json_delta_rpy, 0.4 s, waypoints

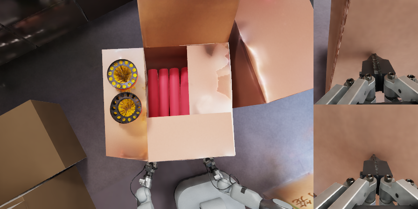R 402 -24 390, 91 18 -38, 31 -90 31, 0. L 468 339 453, 75 -48 -46, -32 -87 38, 0. Camera 723 268 1794, 8 -2 -100, -24 -97 0

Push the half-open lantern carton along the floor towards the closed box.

{"right": {"position": {"x": 1.2, "y": 7.3, "z": -0.4}, "rotation": {"roll": -0.3, "pitch": 0.3, "yaw": -0.2}}, "left": {"position": {"x": 0.7, "y": 6.3, "z": -7.1}, "rotation": {"roll": -0.1, "pitch": 0.5, "yaw": -0.3}}}
